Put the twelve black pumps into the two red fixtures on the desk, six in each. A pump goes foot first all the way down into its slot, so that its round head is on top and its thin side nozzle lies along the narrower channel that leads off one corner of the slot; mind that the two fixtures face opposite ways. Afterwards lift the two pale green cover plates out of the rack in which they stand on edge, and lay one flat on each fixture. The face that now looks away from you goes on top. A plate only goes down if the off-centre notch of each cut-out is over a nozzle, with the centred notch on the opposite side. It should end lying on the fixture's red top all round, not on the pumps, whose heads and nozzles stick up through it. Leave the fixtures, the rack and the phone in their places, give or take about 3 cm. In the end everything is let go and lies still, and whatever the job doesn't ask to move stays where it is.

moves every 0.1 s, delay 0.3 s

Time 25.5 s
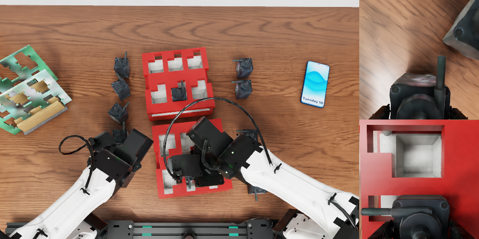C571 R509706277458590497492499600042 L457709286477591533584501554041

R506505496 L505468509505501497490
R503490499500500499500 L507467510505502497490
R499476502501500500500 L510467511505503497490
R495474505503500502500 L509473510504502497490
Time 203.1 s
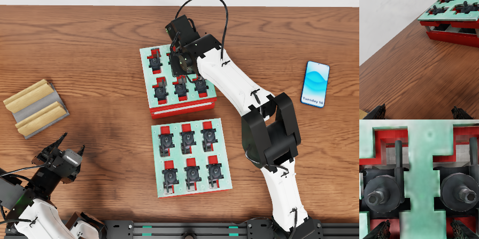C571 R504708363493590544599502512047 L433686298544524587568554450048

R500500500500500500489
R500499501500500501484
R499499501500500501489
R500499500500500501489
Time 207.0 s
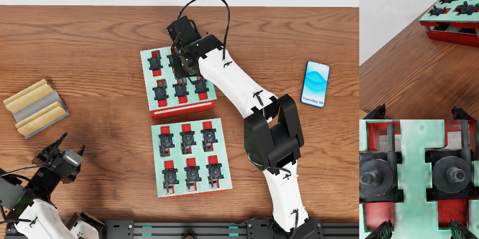C571 R505706359494591541599502511032 L433686298544524587568554450048

R501493500
R500493502
R500496502502500499500
R501498501
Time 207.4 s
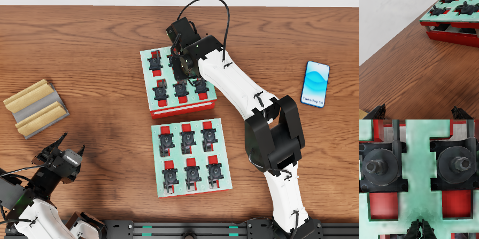C571 R505706358494592539599501511000 L433686298544524587568554450048

R501501501501501499500
R502504500500501498500
R502504500
R503507500
R503509499499501497500
R503511498498501497500
R503510498498501497500
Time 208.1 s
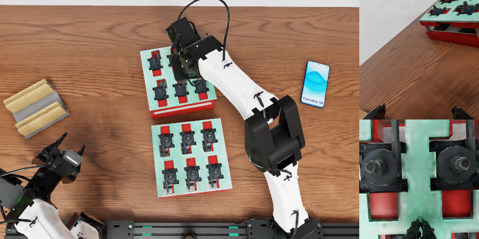C571 R505706358494592539599501511000 L433686298544524587568554450048

R503510500499500497500
R503510500499500497500
R502510500499500497500
R502510500499500497500
R502510500499500497500
R503509500
R503509500
R503509500
R502509500
R502509500
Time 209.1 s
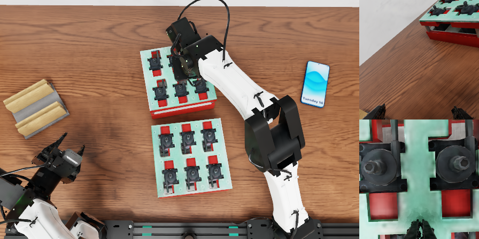C571 R505707358495592539599501510000 L433686298544524587568554450048

R501509499
R500508499
R500509498
R500508499
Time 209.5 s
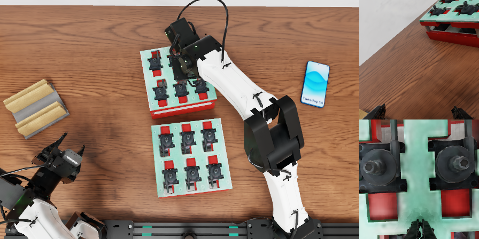C571 R505707358496592540599500510000 L433686298544524587568554450048

R500493499499500500500
R500478500500500500500
R502464496
R501450496504499503500
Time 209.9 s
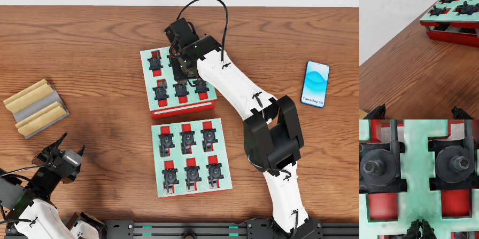C571 R505707358497592540599499510000 L433686298544524587568554450048

R503445490507499506540
R506440483509499507540
R508439477509499508540
R509442476510499508528
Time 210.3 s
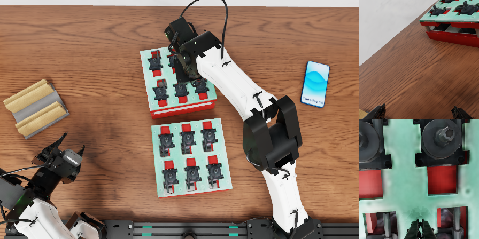C571 R509706353503595532599493510009 L433686298544524587568554450048

R509452476509499507518
R508460478508499507505
R505464483508500507500
R503465487508500507500
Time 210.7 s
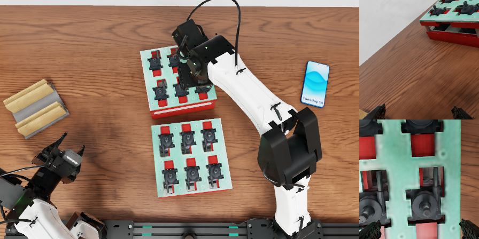C571 R515697344503594533599494510066 L433686298544524587568554450048

R502465490508500507500
R500466492508500507500
R500467493508500507500
R499468493508500507500
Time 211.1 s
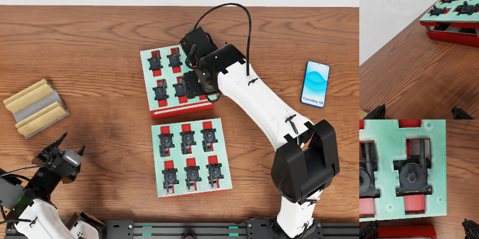C571 R518695338503594533599493510066 L433686298544524587568554450048

R499469493508500507500
R499469493508500507500
R498469495508500507500
R496470497508500508500
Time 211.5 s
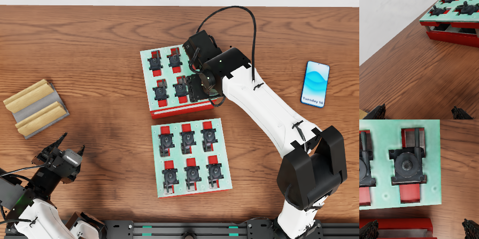C571 R520693335503594533599493510066 L433686298544524587568554450048

R495471499508500508500
R494472499508500507500
R494472500508500507500
R494473500508500507500
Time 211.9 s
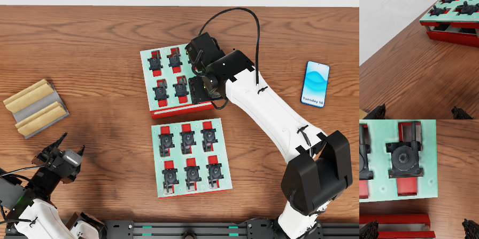C571 R521692334503594533599493510066 L433686298544524587568554450048

R494475500507499507500
R495482499504499505500
R496492498501499503500
R497499499
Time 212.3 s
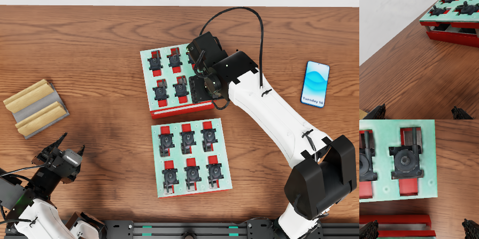C571 R520689334501593537600496509066 L433686298544524587568554450048

R498500499
hold
hold
hold
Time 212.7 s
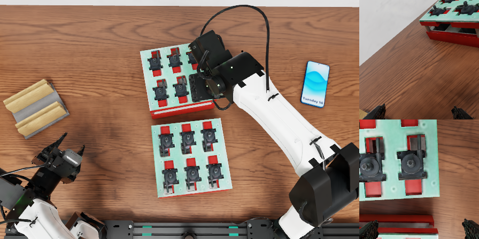C571 R519685334498592539600499509066 L433686298544524587568554450048

hold
hold
hold
hold
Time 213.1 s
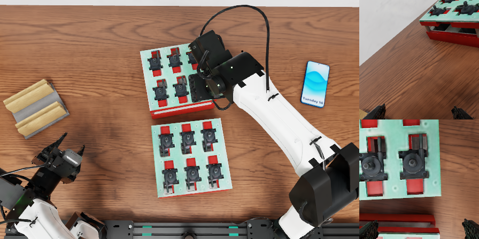C571 R519685334497592539600499510066 L433686298544524587568554450048

hold
hold
hold
hold
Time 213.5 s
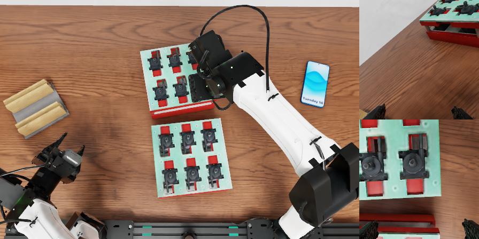C571 R519685334497592539600499510066 L433686298544524587568554450048

hold
hold
hold
hold
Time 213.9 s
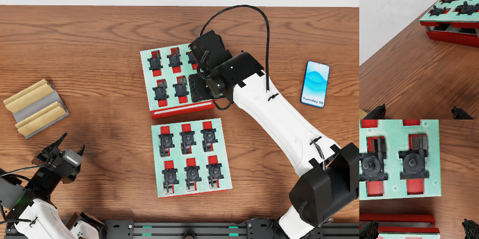C571 R519685334497592539600499510066 L433686298544524587568554450048

done
